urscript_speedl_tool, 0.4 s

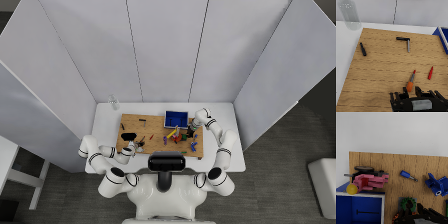R 175 1354 562, -18 98 -1, 3 0 -100, 21. L -187 1369 502, 9 84 53, 99 -12 1, 24. Camera 1510, 2 87 48, 100 -2 0

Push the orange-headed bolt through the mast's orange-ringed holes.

speedl(in_tool([0.000, 0.000, 0.000, 0.00, 0.00, 0.00]), a=5) # right
rq_move(166) # right
speedl(in_tool([-0.008, -0.004, -0.002, -0.26, -0.01, 0.67]), a=5) # left
rq_move(149) # left
